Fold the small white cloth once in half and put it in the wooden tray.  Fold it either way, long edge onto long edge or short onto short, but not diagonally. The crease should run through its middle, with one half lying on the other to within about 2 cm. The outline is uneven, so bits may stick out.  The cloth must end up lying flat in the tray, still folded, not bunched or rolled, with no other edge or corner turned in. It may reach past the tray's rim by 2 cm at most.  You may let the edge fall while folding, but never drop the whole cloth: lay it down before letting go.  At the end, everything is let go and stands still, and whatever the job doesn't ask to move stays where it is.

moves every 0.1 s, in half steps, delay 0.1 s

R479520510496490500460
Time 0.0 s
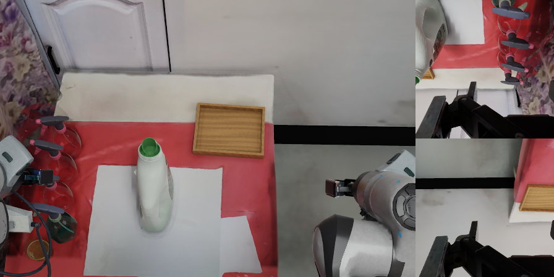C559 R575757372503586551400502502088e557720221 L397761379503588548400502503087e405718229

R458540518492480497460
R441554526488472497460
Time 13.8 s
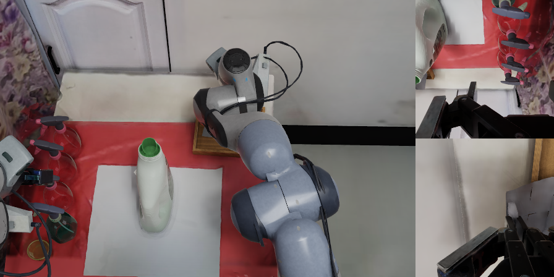C559 R514836491502592540494540409008e534743354 L397761379503588548400502503087e405718229

R495494508504502496492
R495496508504502496492
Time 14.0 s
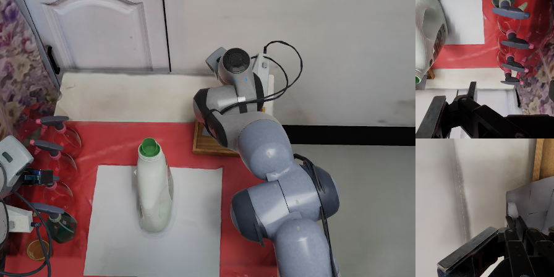C559 R514835491502591540494540409008e534743354 L397761379503588548400502503087e405718229

R495496508
R495494508
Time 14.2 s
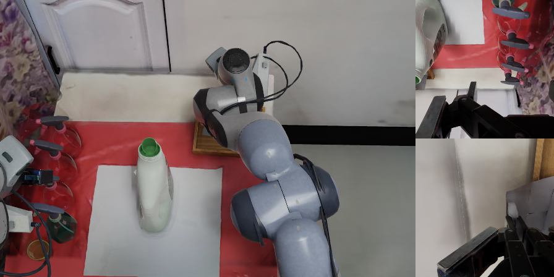C559 R514836491502591540494541409008e534743354 L397761379503588548400502503087e405718229

R495494508
R495494506
R495494506
R495494506
R495494506
R495494506
R495494506
R495496506
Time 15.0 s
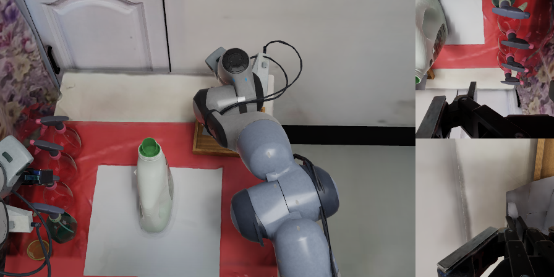C559 R514835491503591541494541409008e534743354 L397761379503588548400502503087e405718229

R496498504
hold
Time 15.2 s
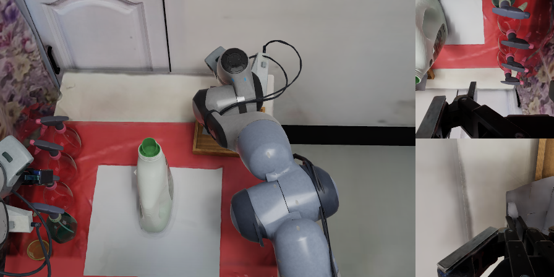C559 R514835492503591541493541409008e534743354 L397761379503588548400502503087e405718229

hold
hold
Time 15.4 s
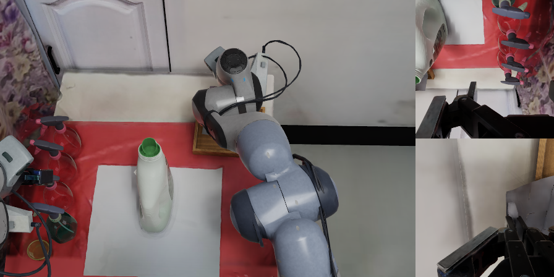C559 R514835492503591542493542409008e534743354 L397761379503588548400502503087e405718229

hold
hold
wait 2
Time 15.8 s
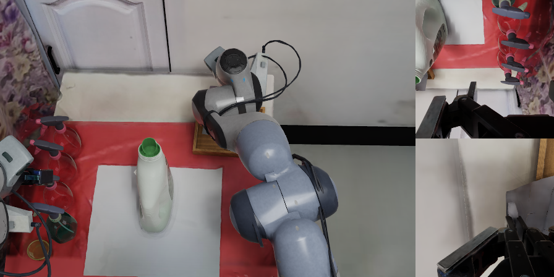C559 R514835492503591542493542410008e533744354 L397761379503588548400502503087e405718229

hold
hold
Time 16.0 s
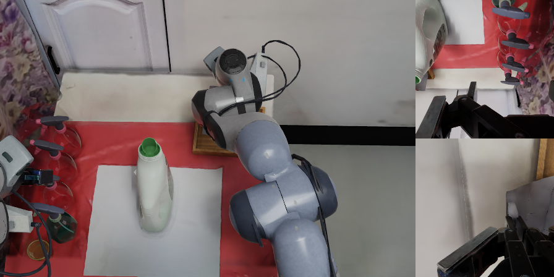C559 R514835492504591542494542410008e533744354 L397761379503588548400502503087e405718229

hold
R500484484
R497468468
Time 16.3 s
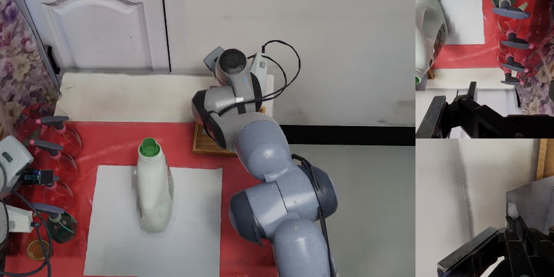C559 R514835492504591542494542410008e533744354 L397761379503588548400502503087e405718229

R497458449
R497450429
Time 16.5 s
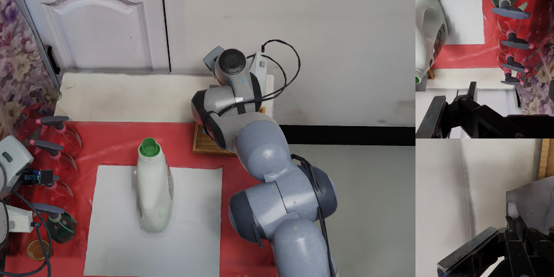C559 R513834492504590543494544410008e533743353 L397761379503588548400502503087e405718229

R499456409
R500464396
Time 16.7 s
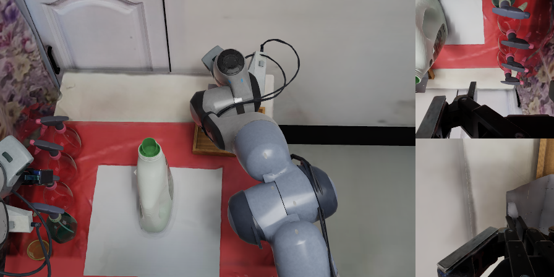C559 R512831490504590544494544411008e532739351 L397761379503588548400502503087e405718229

R503486390502500500492
R503506390510500501492
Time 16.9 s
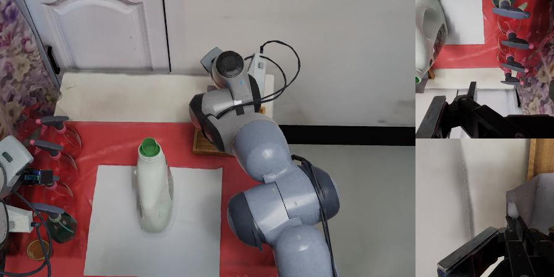C559 R512828486504589545494545411008e532734348 L397761379503588548400502503087e405718229

R505528392514500499492
R505542394516500500492
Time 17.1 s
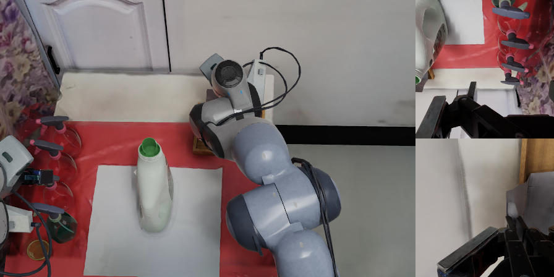C559 R511828482504587549494549413008e530730345 L397761379503588548400502503087e405718229

R506550402516500500492
R507550410514500499492
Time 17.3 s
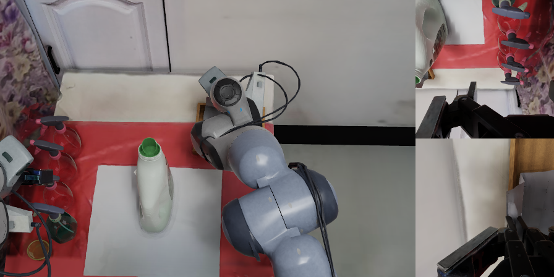C559 R511832477505584554494554416008e528728342 L397761379503588548400502503087e405718229

R508550418510500501492
R510550425508502501492
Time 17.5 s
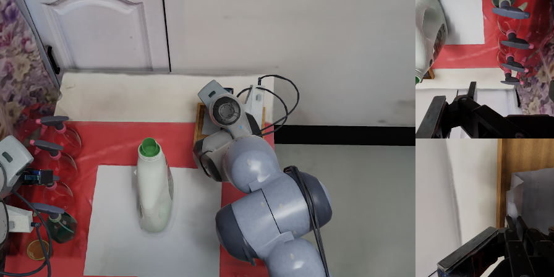C559 R510836472505582557495558418008e525727340 L397761379503588548400502503087e405718229

R510536445
R509532449
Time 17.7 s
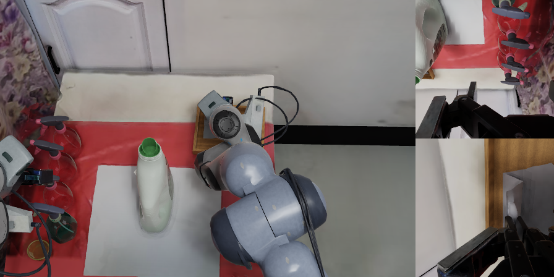C559 R510840468504580559494560420008e523727339 L397761379503588548400502503087e405718229

R509528451
R509524451
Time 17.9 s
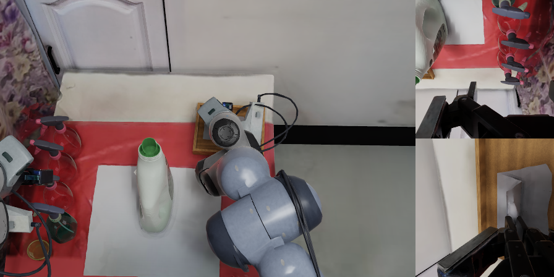C559 R510842465505580560494560420008e521728338 L397761379503588548400502503087e405718229

R510518457
R511516455
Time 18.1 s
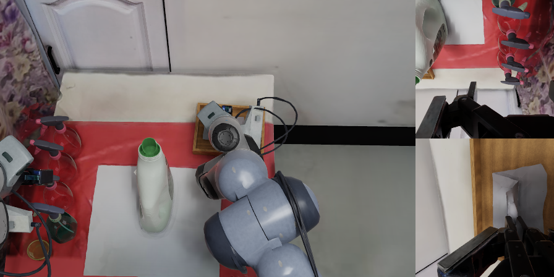C559 R510843464504579561494561421008e520728338 L397761379503588548400502503087e405718229

R511518453
R509518451
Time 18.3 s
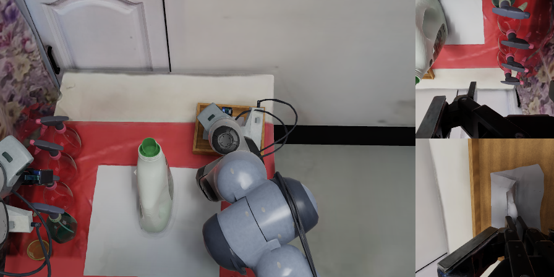C559 R510843463504579561495562421008e519728337 L397761379503588548400502503087e405718229

R509520449
R509518449
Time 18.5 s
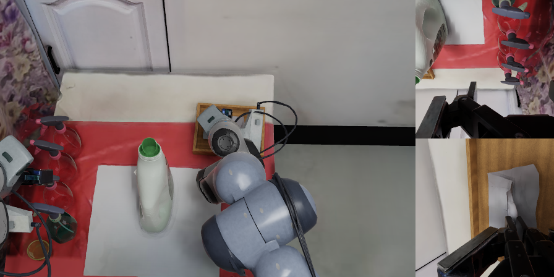C559 R510844461505579561495562421008e519728337 L397761379503588548400502503087e405718229

R511514451
R512508457
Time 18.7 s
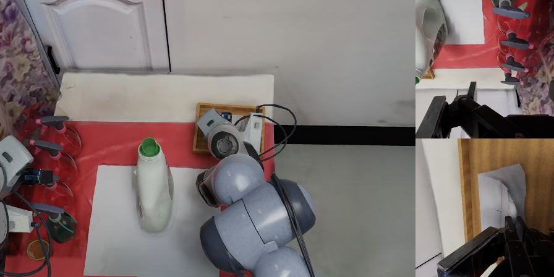C559 R509846459505579561495561421008e518728336 L397761379503588548400502503087e405718229

R512502463
R511500469
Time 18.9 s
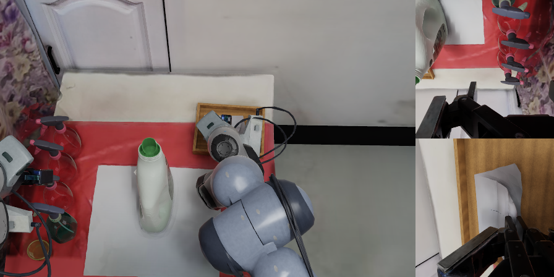C559 R509847458505579561495561421008e517728336 L397761379503588548400502503087e405718229

R511498473
R511498475
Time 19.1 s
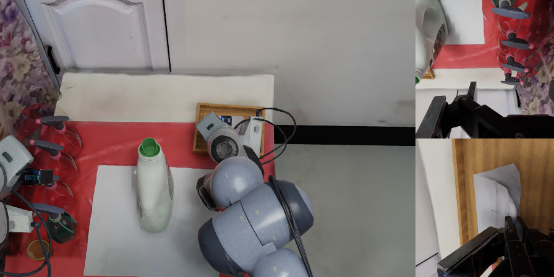C559 R509847457505579561495561421008e517728336 L397761379503588548400502503087e405718229

R513498475
R513498475
R510496477
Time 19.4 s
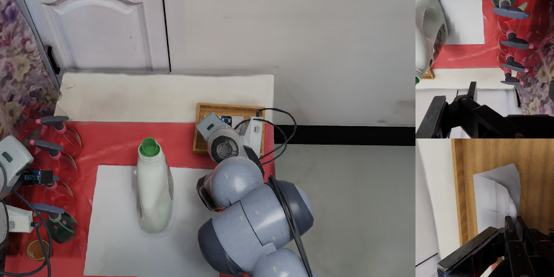C559 R510847457505579561495561421008e517728336 L397761379503588548400502503087e405718229

R508494479
R506492481
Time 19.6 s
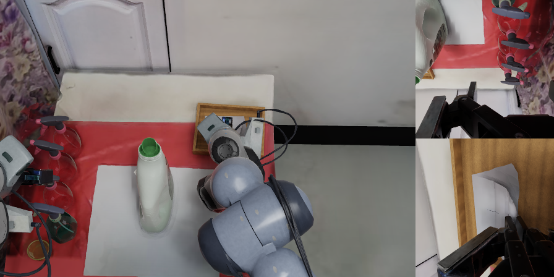C559 R510847457505580560495561421008e517728336 L397761379503588548400502503087e405718229

R506492481
R506492481
R506494481
R506494481
R504494480
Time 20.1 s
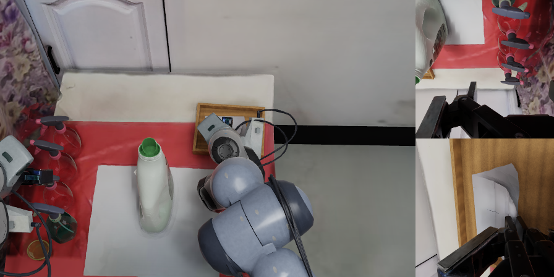C559 R510847457505580560495561421008e517728336 L397761379503588548400502503087e405718229

R504492482
R504492484
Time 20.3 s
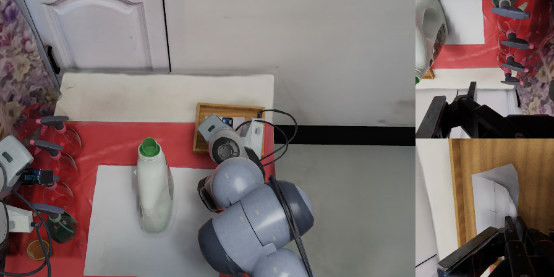C559 R510847456505580560495560421008e517728335 L397761379503588548400502503087e405718229

R503492486
R503494486
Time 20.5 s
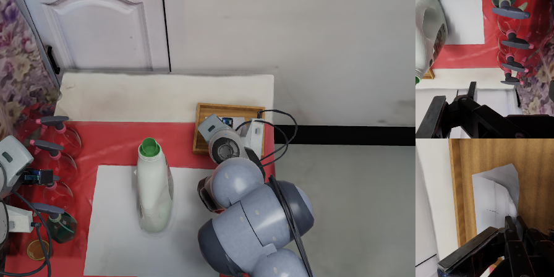C559 R510847456505580560495560421008e517727335 L397761379503588548400502503087e405718229

R503494486
R503494486
R503494486
R503494486
R503494486
R503496490
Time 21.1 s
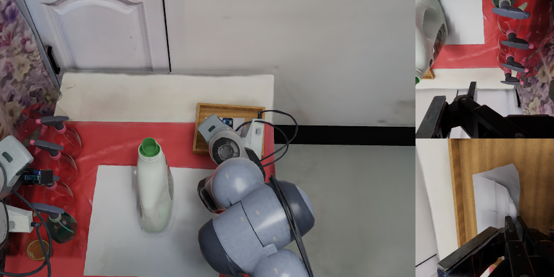C559 R510847455505580560494560420008e517727335 L397761379503588548400502503087e405718229

R503498494
hold
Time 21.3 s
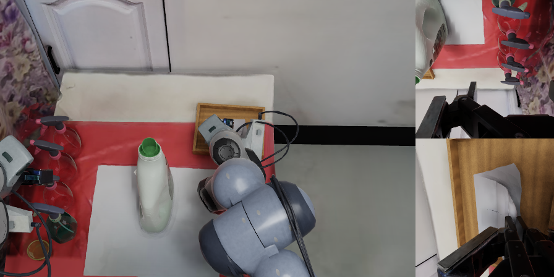C559 R511847454505580560493560420008e518726334 L397761379503588548400502503087e405718229

hold
hold
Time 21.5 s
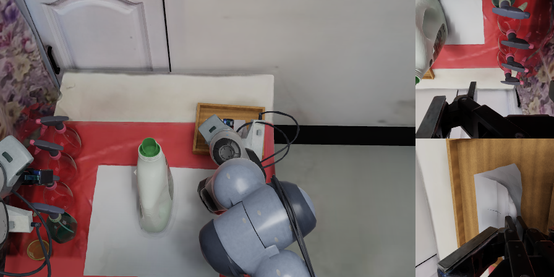C559 R511846454505580560493560420008e518726334 L397761379503588548400502503087e405718229

hold
hold
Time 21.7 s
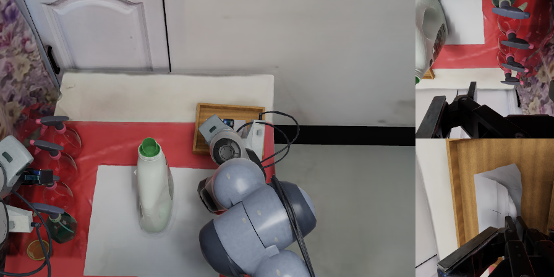C559 R511846454505580560493560420008e518726334 L397761379503588548400502503087e405718229

hold
R500500500500498498516
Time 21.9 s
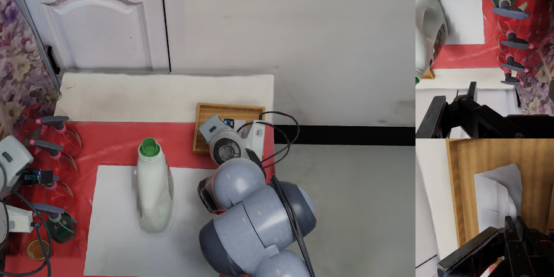C559 R511846454505580560493560420008e518726334 L397761379503588548400502503087e405718229

R500500500500498498516
R500500500500498498516
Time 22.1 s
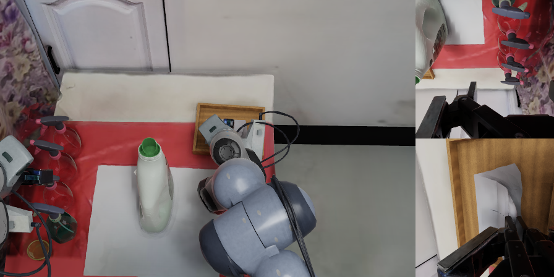C559 R511846454505580560493560420013e518726334 L397761379503588548400502503087e405718229

R500500500500498498507
R505458494484498500500
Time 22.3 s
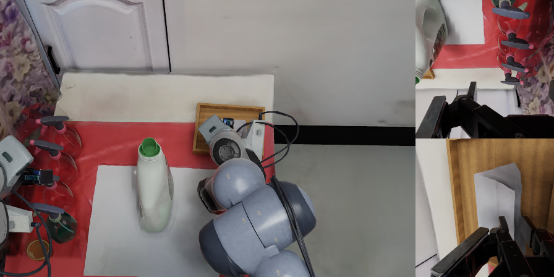C559 R511846454505580560493560420024e518726334 L397761379503588548400502503087e405718229

R507416487468498501500
R517380492453498503500
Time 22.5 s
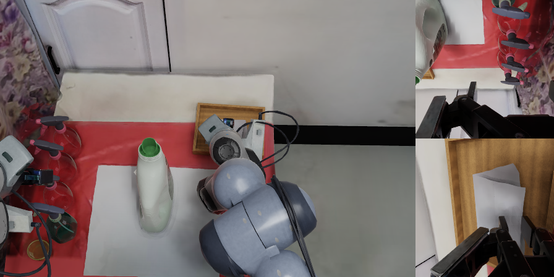C559 R511846453506582557493557418025e519724334 L397761379503588548400502503087e405718229

R528348503447498507500
R548344523447496507500
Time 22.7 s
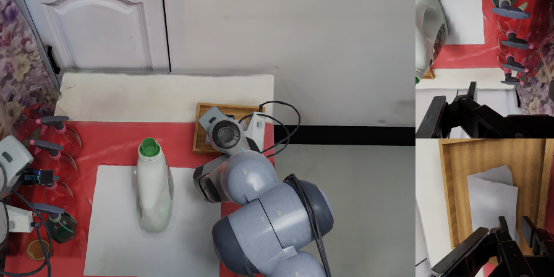C559 R511840451505589545493546411025e526718332 L397761379503588548400502503087e405718229

R565360537449498507500
R546418539465498505500
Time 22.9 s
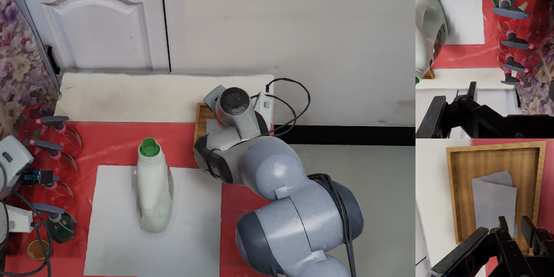C559 R515826450503595532493532405025e536711329 L397761379503588548400502503087e405718229

R524472539482500502500
R503512532494500499500
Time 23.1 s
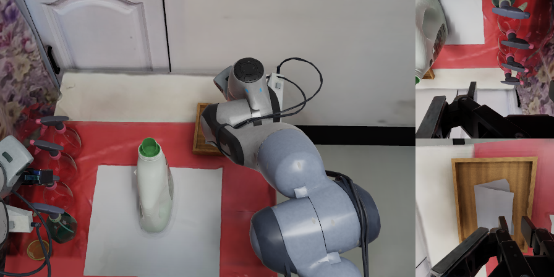C559 R520817452502597523493523403025e540709329 L397761379503588548400502503087e405718229

R493528525
R495526526
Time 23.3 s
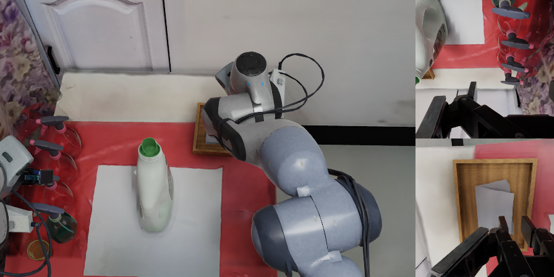C559 R520817452501598521493521402025e541710330 L397761379503588548400502503087e405718229

R503516530
R507508533
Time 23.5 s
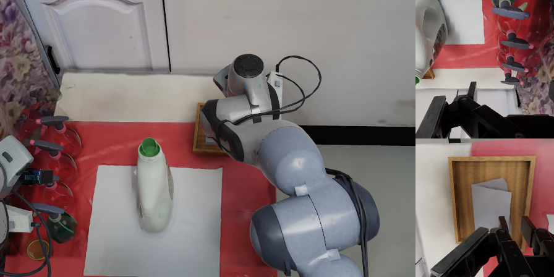C559 R519819451501598520494520402025e540710330 L397761379503588548400502503087e405718229

R507504533
R507504531
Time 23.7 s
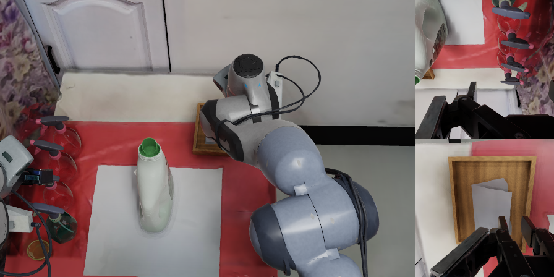C559 R519819452501598520494520402025e540711331 L397761379503588548400502503087e405718229

R506504525
R503502514
